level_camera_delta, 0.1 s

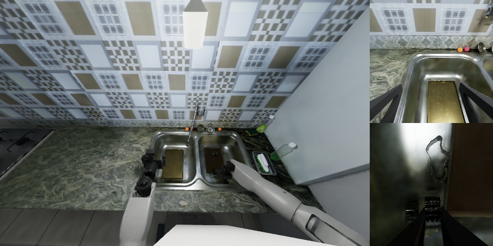R 322 924 256, -1 100 -1, 5 1 100, 22. L -174 612 300, 2 35 94, 100 0 -2, 89. Base. Camera 805, 0 74 67, 100 0 0

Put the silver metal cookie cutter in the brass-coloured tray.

R500483499500500500490 B500500500
